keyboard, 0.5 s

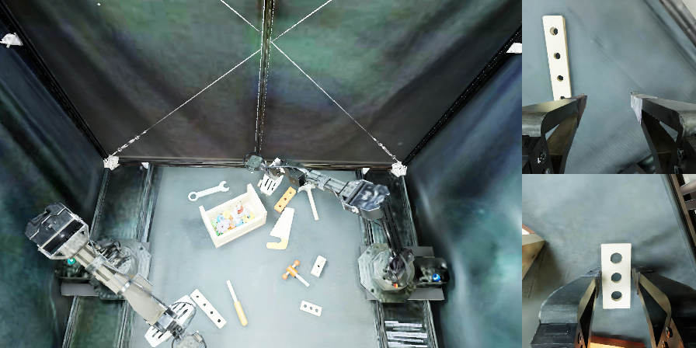R 68 1215 563, -29 95 14, 43 0 90, 29. L -202 1120 53, 11 99 -7, -70 3 -71, 42. Camera 1227, 4 89 45, 100 -4 0

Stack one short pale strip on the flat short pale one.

R> d25 r54 s32 q1 x29
